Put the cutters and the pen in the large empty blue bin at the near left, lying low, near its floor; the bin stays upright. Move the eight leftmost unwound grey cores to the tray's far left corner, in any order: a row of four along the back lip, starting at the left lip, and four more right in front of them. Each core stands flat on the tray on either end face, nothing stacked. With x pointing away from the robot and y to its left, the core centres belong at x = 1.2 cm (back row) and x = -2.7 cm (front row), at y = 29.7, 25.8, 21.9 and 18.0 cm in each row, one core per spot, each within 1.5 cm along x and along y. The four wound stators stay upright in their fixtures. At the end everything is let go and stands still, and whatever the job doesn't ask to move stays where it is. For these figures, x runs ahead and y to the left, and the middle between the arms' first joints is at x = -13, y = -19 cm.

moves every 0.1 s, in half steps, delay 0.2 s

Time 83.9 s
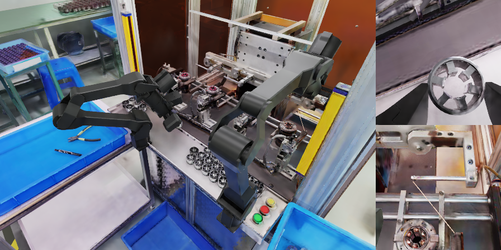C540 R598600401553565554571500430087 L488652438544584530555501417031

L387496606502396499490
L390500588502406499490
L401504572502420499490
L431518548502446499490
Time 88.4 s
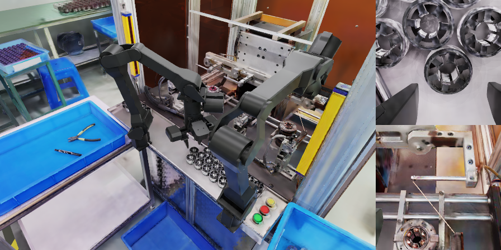C540 R598600401553565554571500430087 L508656403504600491408500460043

hold
L502510499
L506520499
L504530498
L502532499
L500526500
L500520500
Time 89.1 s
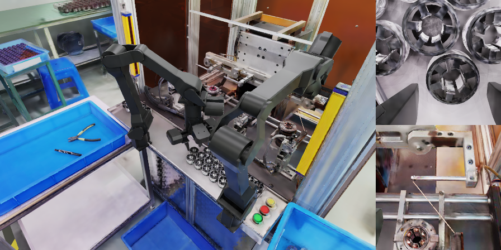C540 R598600401553565554571500430087 L508661403504600491408500460043

L500512500
L500506500
L500502500500500500460
L500502500500500500460
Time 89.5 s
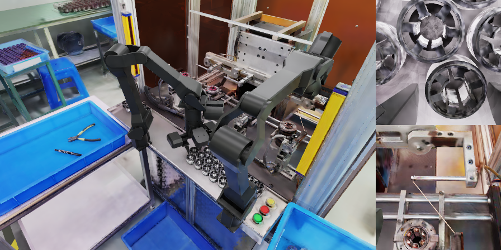C540 R598600401553565554571500430087 L508664403504600491408500460043

L500500500500500500468
L500500500501500502470
L500500500500500500470
L500500500500500500470
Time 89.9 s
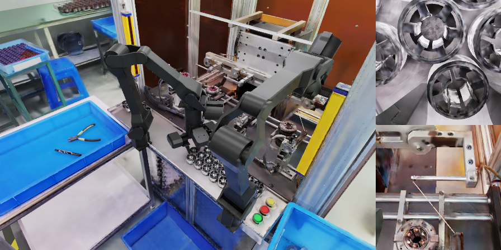C540 R598600401553565554571500430087 L509664403504600491408500460031

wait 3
L501486502
L500472504
L503456503
L502450499
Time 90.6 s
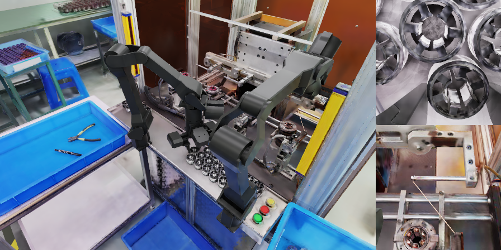C540 R598600401553565554571500430087 L508661403503600491409499459031

L487462515499476498490
L469476529500452500490
L450490550500420500490
L440494561499402498490
